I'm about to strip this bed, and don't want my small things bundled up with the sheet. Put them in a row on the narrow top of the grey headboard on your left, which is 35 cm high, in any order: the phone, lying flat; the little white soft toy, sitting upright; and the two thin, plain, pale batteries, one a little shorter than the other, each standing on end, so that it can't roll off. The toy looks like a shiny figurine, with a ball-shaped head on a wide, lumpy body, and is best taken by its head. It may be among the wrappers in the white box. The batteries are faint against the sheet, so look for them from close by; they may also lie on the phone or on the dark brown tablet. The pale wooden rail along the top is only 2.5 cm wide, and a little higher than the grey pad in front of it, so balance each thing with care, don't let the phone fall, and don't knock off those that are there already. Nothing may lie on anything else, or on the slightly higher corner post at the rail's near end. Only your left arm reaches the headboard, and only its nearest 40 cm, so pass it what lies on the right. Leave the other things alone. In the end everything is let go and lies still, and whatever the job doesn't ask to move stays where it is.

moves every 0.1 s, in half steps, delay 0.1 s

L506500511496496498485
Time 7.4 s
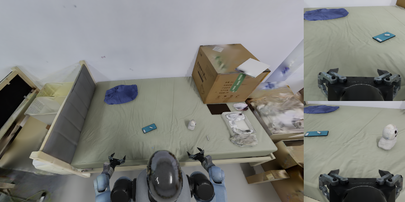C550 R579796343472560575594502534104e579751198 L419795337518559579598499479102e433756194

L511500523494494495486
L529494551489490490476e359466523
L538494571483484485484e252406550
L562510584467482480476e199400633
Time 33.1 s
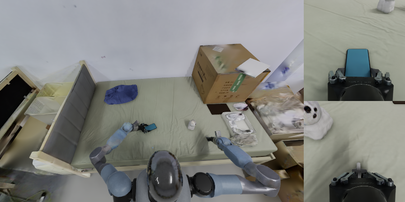C550 R633821378497586550600501504009e642702267 L484818410569566531540502408071e391743311

R508504493
R507504494
R507504494
R505504494
R505504494
R505504494
R505504494
R505504494
R505504494
R503496495 L500496500
R499488497 L500490500
R493468501 L496472500
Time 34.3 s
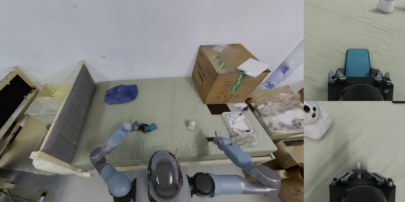C550 R634821376498587549600500503010e642702266 L484818410569566531540501408071e390743310

R487448509 L494452499
R461430526504494500491 L479426501503496499490
R437426535504490500491 L468406503504492497490
R400432544505486503491 L440396501504488497490
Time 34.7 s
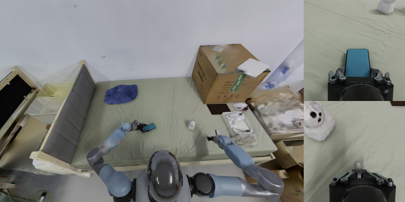C550 R629811377498588547600499505010e642702265 L478810408566568532543500410071e385738306

R378444549505484503491 L424394498505486498490
R356452552505480503491 L405394495505482498490
R352454552504478502491 L397398489505482498490
R356456550504478502491 L391400489505480498490
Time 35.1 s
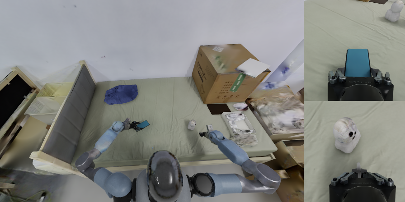C550 R605804385492588547599500516010e642702274 L459793406562567540554500416071e374729295

R355456551504480502491 L389402488503480499490
R356458550504480502491 L391404489503480499490
R356456550504480502491 L391402489504480500490e472454427
R359456547504480502491e464468605 L389400488504480500490
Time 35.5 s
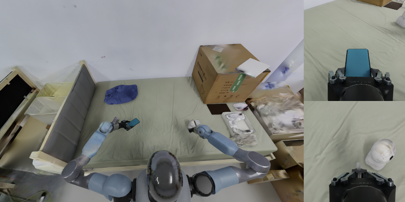C550 R578798394486588545596500529010e638700292 L435776403555568550567501426071e367719280

R357458546504480502491e455458607 L390404486505480498490
R364468536504482500491 L390408486504480500490
R365480525504482502491 L388406485503480499490
R359496505504480502491 L388402485505478498490
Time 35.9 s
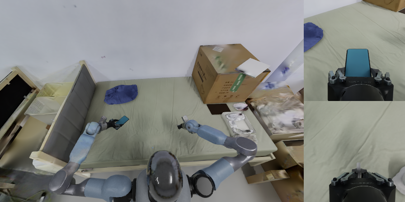C550 R550793400480588543591500542010e628694313 L412761399547567557577500436071e364710267

R358508493504480502491e430468589 L381404486504476500490
R353518480501480503491e418466590 L384412475504478502490
R357516480502480501491 L385416468504478500490
R360518479502480501491 L385426453504476500490
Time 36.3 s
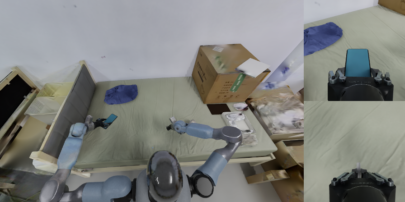C550 R522797397474587541584500554010e613691330 L388747393536568564587501450071e364701255

R357522475499480502491 L385432444504474500490
R356520477501482503491e397502569 L386440436504474500490e521420422
R355518481501482503491e392502562 L386444432504476500490e529410428
R364522479502482501491 L382452427500474504490
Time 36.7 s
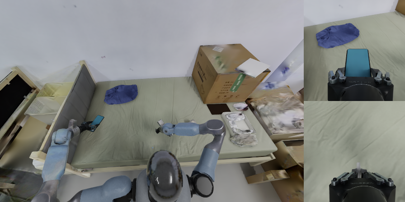C550 R494803392469588537576500565010e594693344 L364736381524566571594501467071e367689241

R371524484501484503491 L386452427499474502490
R397534485501488503491 L388450428502476501490
R418540491501490503491 L385446429504474500490e537428462
R452546495 L385444429504474500490e540422472
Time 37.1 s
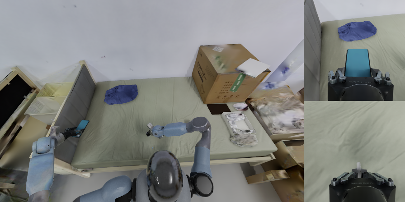C550 R474811389465587534569499572010e578698351 L341727366512566575599500484071e373677231

R474548499 L379454424498474504490
R490540502 L387460434500478500490
R491528500 L389462444503478499490
R488512501 L391476458504482502490e502472523
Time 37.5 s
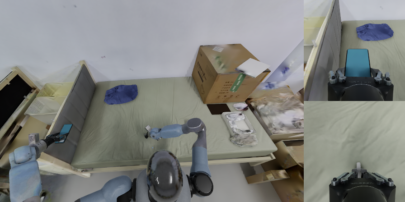C550 R472820389465588534569499573010e573704352 L318721353498567574600501502071e377668229

R489504499 L395486469504488502490e495478540
R493500497 L400506482499494502490
R494500495 L405512495
R494500495499500502523 L420514507
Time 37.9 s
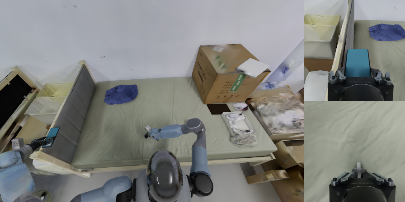C550 R471820389465587534569499573010e572705352 L298723348494567574600501506071e374669237

R494500495499500502523 L425512505
R494500495499498502519 L443508504
R493502490497498501506 L454506503
R493502490 L471500504
